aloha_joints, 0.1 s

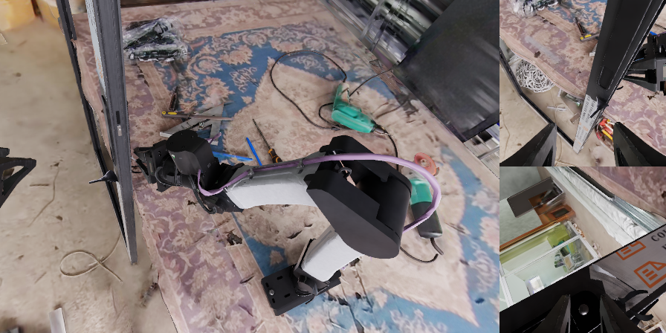R joints 37 98 42 32 -1 111, 369 33 149, 72 57 -39, -52 6 -85, 20. L joints 12 68 67 -49 42 38, 310 198 297, 60 -56 -57, -68 -74 2, 38. Camera 22 23 675, 40 -36 -84, -38 -90 20
[0.202, 1.183, 1.163, -0.859, 0.734, 0.661, 0.43, 0.647, 1.704, 0.731, 0.566, -0.026, 1.943, 0.22]

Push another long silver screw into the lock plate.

[0.202, 1.183, 1.163, -0.859, 0.734, 0.661, 0.42, 0.521, 1.588, 0.622, 0.535, -0.113, 1.878, 0.45]
